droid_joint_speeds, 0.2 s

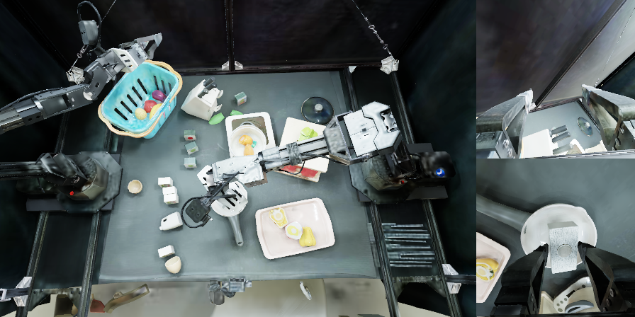R joints 8 32 -15 1 70 -37, -69 29 59, -1 3 -100, 71 71 1, 38. L joints 42 -30 51 -33 -22 -6, 292 203 314, 79 -61 -5, -46 -65 60, 68. Camera -267 -13 872, 36 0 -93, -3 -100 -1

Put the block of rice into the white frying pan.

[-0.01, 0.04, 0.05, 0.01, -0.09, -0.01, 1.00, 0.00, 0.00, 0.00, 0.00, 0.00, 0.00, 0.00]
